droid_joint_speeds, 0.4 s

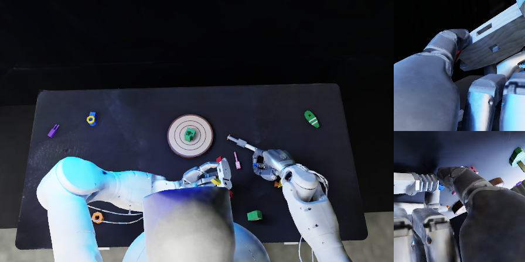R joints 2 -38 77 97 -126 17 3, 408 -207 13, 8 49 -87, -99 17 1, 7, tips -41 -86 196, -41 -100 196, -26 -75 100, -5 -78 94, 13 -85 83. L joints 87 -23 -50 94 66 40 11, 355 -80 170, 29 -71 65, -21 -71 -68, 33, tips -44 77 196, -46 121 198, -25 76 99, -4 79 94, 15 84 84. Camera 67 -8 1231, 36 0 -93, -1 -100 -1

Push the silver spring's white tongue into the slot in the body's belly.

[-0.04, -0.05, 0.09, 0.19, 0.09, 0.13, -0.09, 1.00, 0.000, 0.000, 0.000, 0.000, 0.000, 0.000, 0.000, 0.000, 0.000, 0.000, 0.000, 0.000, 0.000, 0.000, 0.000, 0.00, 0.00, 0.00, 0.00, 0.00, 0.00, 0.00, 1.00, 0.000, 0.000, 0.000, 0.000, 0.000, 0.000, 0.000, 0.000, 0.000, 0.000, 0.000, 0.000, 0.000, 0.000, 0.000]
